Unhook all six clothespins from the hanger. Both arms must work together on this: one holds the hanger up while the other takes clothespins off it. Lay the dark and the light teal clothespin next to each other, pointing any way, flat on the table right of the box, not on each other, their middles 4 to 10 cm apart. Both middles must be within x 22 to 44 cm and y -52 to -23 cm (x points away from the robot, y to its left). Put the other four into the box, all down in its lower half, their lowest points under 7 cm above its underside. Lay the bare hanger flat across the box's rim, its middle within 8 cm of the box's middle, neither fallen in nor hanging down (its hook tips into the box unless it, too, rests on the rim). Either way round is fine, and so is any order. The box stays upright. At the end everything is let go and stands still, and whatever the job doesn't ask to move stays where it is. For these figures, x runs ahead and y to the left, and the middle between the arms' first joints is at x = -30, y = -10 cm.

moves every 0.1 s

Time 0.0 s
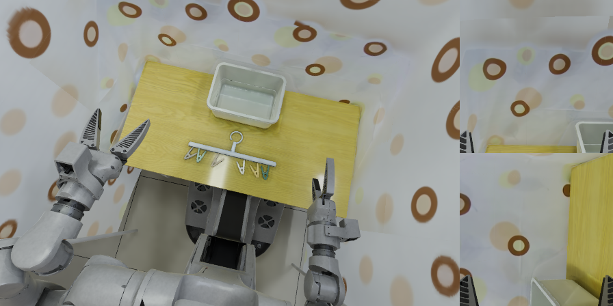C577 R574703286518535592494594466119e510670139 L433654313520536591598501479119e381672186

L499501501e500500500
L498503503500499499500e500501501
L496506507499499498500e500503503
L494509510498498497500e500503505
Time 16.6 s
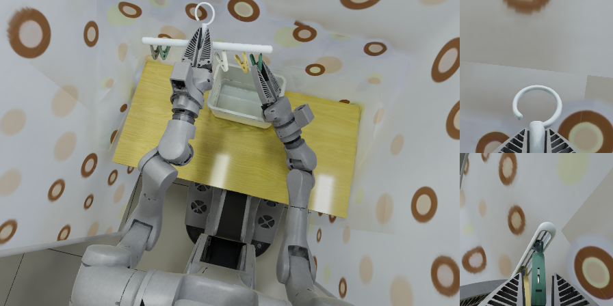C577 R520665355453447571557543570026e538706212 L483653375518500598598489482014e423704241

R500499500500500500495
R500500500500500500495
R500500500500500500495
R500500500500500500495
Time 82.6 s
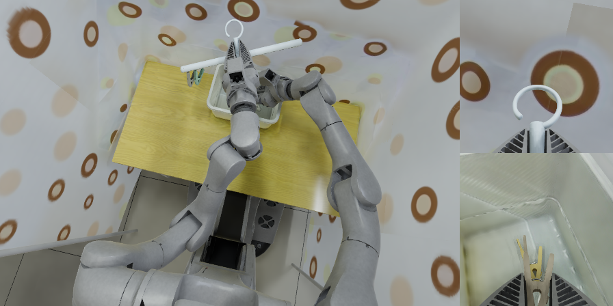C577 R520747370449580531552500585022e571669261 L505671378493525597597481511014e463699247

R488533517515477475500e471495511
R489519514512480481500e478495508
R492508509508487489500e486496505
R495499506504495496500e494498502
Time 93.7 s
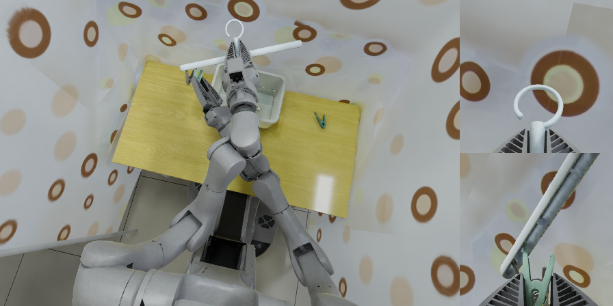C577 R473692359447492584557570543024e552707209 L505671378493525597597481511014e463699247

R498497499498491510500
R499499500499490511500
R499499500499490512500
R499499500499490512500
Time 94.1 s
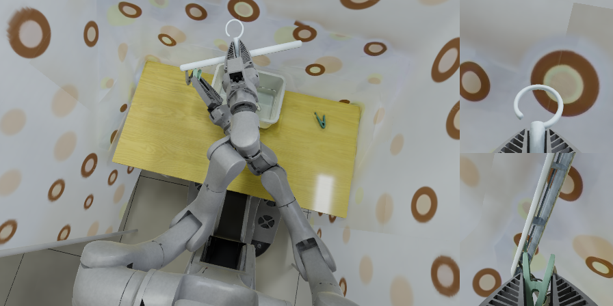C577 R472691359437483575536580548024e553706213 L505671378493525597597481511014e463699247

R498499500499490512500
R498499501499490512500
R499499501500490512500
R499498501500490512500
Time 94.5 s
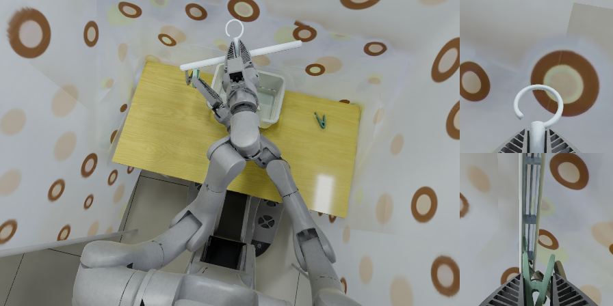C577 R472690358431473567516584551024e553705220 L505671378493525597597481511014e463699247

R499498501499490512500
R498498499499492510500
R497500498499493508500
R497501496500496504500
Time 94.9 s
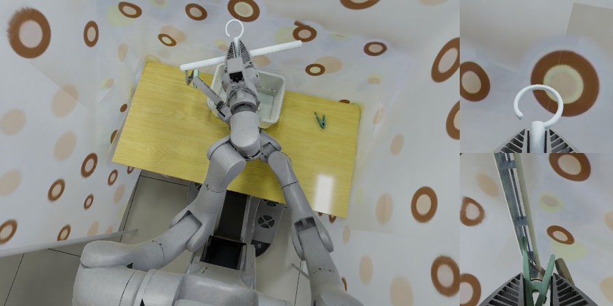C577 R472690358428463559497586551024e551702228 L505671378493525597597481511014e463699247

R499502496
R499502495
R499503496
R499504495
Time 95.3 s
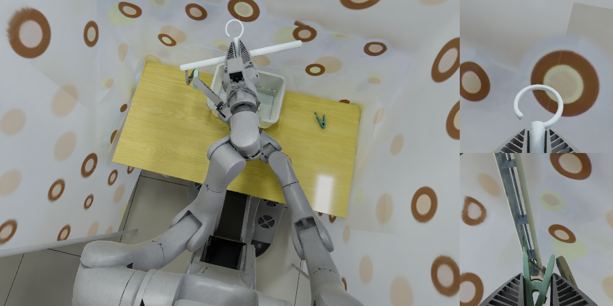C577 R472690357428462558496586551024e551702228 L505671378493525597597481511014e463699247

R500504494
R500505493
R500504494
R500505494
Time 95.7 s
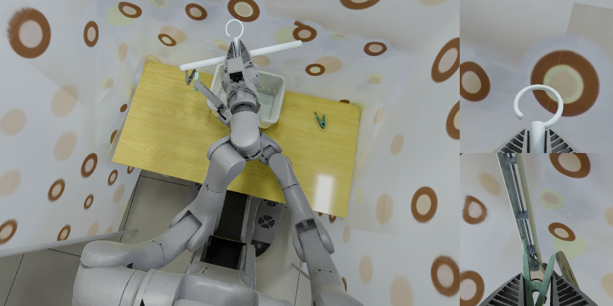C577 R473691355428462558496586551024e552702226 L505671378493525597597481511014e463699247

R500505494
R499505494
R499505493
R499504494
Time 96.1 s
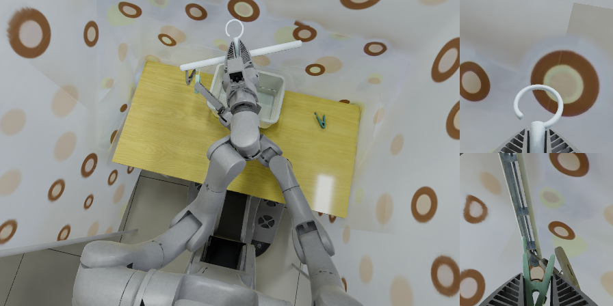C577 R473692354428462558496586551024e552703225 L505671378493525597597481511014e463699247

R499504495
R499504494
R500505493
R500506493
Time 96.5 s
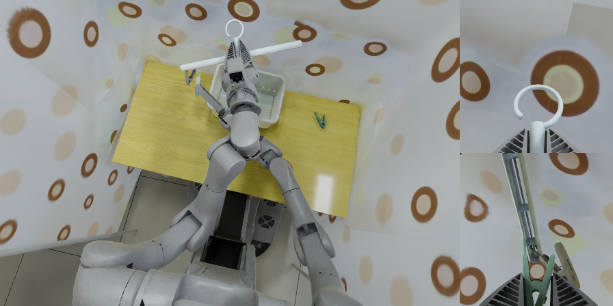C577 R474693353428462558496586551024e552703223 L505671378493525597597481511014e463699247

R499505495
R499504495
R499504494
R499504495
